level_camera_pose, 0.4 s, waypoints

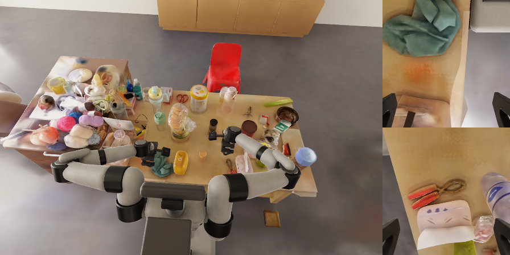R 222 1029 557, -1 100 -3, 15 3 99, 90. L -196 1037 486, 1 100 2, -6 2 -100, 89. Camera 1263, 2 83 56, 100 -2 0
R555757389499600497515503599090 L451759372501600502494502400089

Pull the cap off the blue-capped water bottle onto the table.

R571753417500600500523501597089 L451760371
